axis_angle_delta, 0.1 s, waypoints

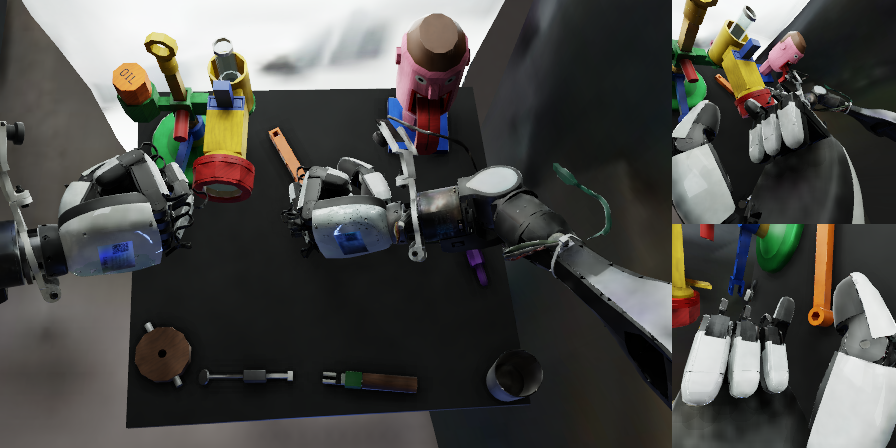R 534 1 55, 53 25 -81, 42 -91 0, 48, tips 41 103 63, 44 30 69, 24 70 -1, 38 69 -17, 50 68 -32. L 479 183 202, 74 -13 -66, -13 -99 4, 32, tips 22 -97 77, 22 -36 78, 20 -72 15, 37 -71 4, 53 -69 -8. Camera 150 -3 854, 37 -2 -93, -3 -100 0

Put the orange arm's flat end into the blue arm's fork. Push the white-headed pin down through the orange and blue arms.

right position: -0.2 0.2 -0.1; rotation: 0.53 0.40 0.75 0.8; gripper: 5.5; thumb: 0.0 -0.1 0.0; index: 0.0 0.1 0.0
left position: -1.8 1.8 -2.6; rotation: -0.47 0.02 0.88 2.5; gripper: 4.6; thumb: 0.0 0.0 0.0; index: 0.0 0.0 0.0
